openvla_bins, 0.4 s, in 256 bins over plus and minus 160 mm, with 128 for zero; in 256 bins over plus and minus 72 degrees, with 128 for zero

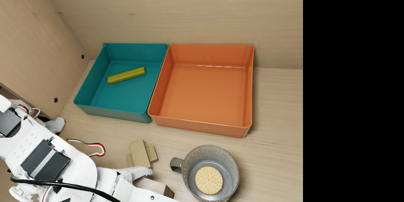R -21 159 293, 53 64 55, -37 76 -53, 65. Camera 402, -24 -52 -82

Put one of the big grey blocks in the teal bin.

128 128 128 128 127 127 16
